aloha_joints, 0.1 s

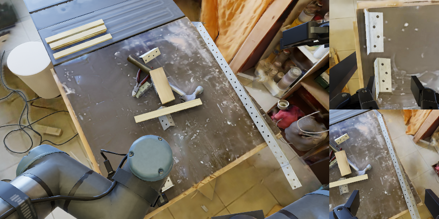R joints -73 -53 -112 -77 82 15, 369 -347 439, 49 -1 -87, -2 -100 -1, 87. L joints -127 -79 -138 -52 90 -148, 189 -26 93, 0 0 -100, 94 35 0, 52. Camera 91 -13 779, 43 -11 -90, -13 -99 6
[-2.216, -1.387, -2.413, -0.915, 1.571, -2.579, 0.59, -1.280, -0.929, -1.950, -1.340, 1.429, 0.266, 1.00]

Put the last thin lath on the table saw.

[-2.124, -1.520, -2.287, -0.909, 1.572, -2.435, 0.58, -1.280, -0.929, -1.950, -1.340, 1.429, 0.266, 1.00]
